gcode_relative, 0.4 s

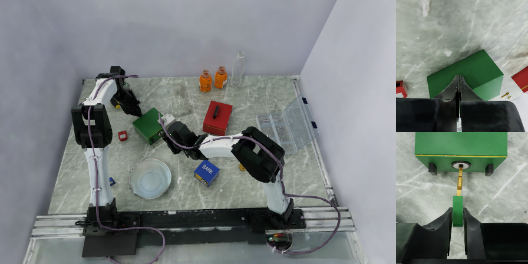R 322 96 46, 57 54 -62, 69 -72 0, 14. L 474 239 51, 16 -30 -94, 44 -83 34, 0. Camera -175 -1 952, 52 -2 -85, -3 -100 0

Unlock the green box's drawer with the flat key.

T1 G91 G1 X0.1 Y0.2 Z0.0 A0.0 B0.0 C0.0 S0.0
